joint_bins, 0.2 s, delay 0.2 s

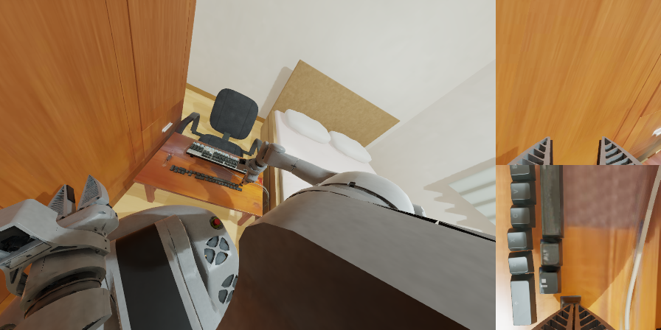R joints -92 -69 19 -114 -2 -56 54, 293 -527 23, 10 -10 -99, 73 -67 14, 0. L joints 122 -3 40 -155 15 14 18, 341 67 285, 93 -2 -36, 10 -95 30, 35. Base. Head -43 54. Camera 43 -22 687, 37 -64 -67, -56 -73 40

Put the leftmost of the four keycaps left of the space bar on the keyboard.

127 128 131 126 128 127 130 53 128 128 128 128 128 128 128 76 128 128 128 128 128
